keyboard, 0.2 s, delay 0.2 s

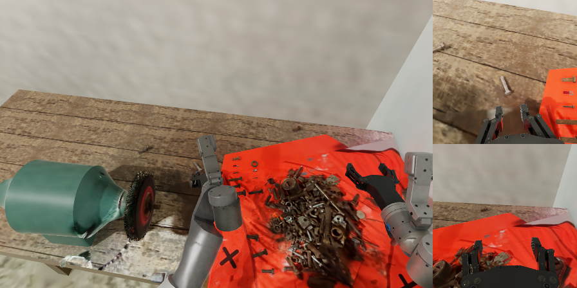R 370 543 403, 2 25 97, 100 -1 -2, 72. L -37 658 468, -21 59 78, 97 1 25, 27. Camera 710, 0 75 66, 100 0 0

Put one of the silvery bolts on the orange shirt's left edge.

L> a7 f12 w19
